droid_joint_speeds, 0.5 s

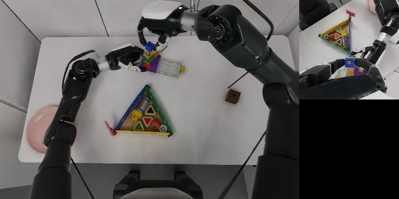R joints -76 -33 44 7 2 16 50, 487 3 327, -26 23 -94, 58 81 3, 18, tips -10 133 169, -8 174 167, -14 119 104, -35 126 109, -55 129 107. L joints -46 22 -26 39 -26 2 -50, 498 18 180, -59 -80 -8, 81 -59 -2, 14, tips 2 132 172, 0 169 169, 10 120 106, 31 124 110, 49 127 105. Camera 150 -7 849, 32 2 -95, -2 -100 -3

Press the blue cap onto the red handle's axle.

[0.03, 0.04, 0.00, 0.02, -0.03, 0.01, -0.05, 1.00, 0.000, 0.000, 0.000, 0.000, 0.000, 0.000, 0.000, 0.000, 0.000, 0.000, 0.000, 0.000, 0.000, 0.000, 0.000, 0.00, 0.00, 0.00, 0.00, 0.00, 0.00, 0.00, 1.00, 0.000, 0.000, 0.000, 0.000, 0.000, 0.000, 0.000, 0.000, 0.000, 0.000, 0.000, 0.000, 0.000, 0.000, 0.000]
